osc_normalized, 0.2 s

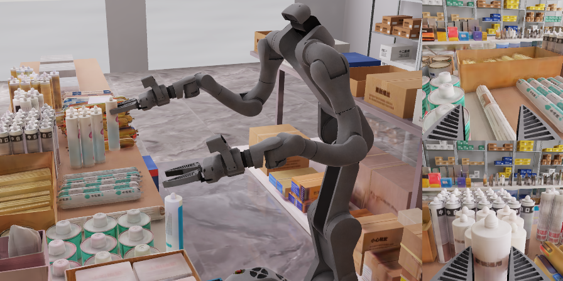R 700 -312 221, 96 -12 -26, -13 -99 0, 46. L 612 336 173, 91 -30 -27, -31 -95 0, 69. Base. Camera 916 1751 825, -28 -90 -34, -95 30 0

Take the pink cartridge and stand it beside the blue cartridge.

[0.000, 0.000, 0.000, 0.005, 0.002, 0.000, 0.44, -0.052, -0.448, 0.060, 0.006, 0.004, -0.160, -0.18, 0.000, 0.001, -0.001]
